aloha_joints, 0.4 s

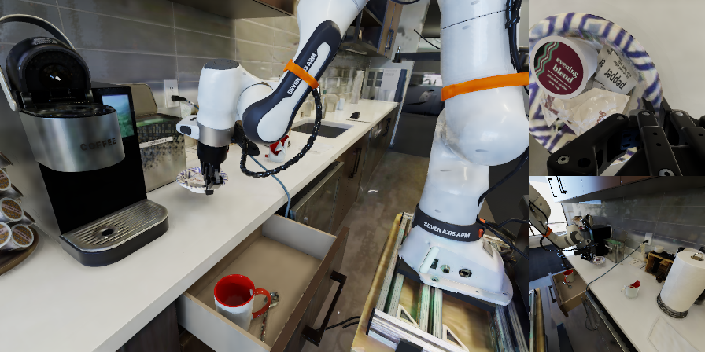R joints 10 14 12 -129 -35 153 -12, 547 201 257, 25 -12 -96, -84 46 -28, 11. Camera 72 659 590, 49 -77 -40, -83 -56 6
[0.175, 0.246, 0.202, -2.260, -0.613, 2.675, -0.211, 0.12]

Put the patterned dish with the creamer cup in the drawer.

[0.154, 0.200, 0.227, -2.288, -0.576, 2.642, -0.256, 0.00]
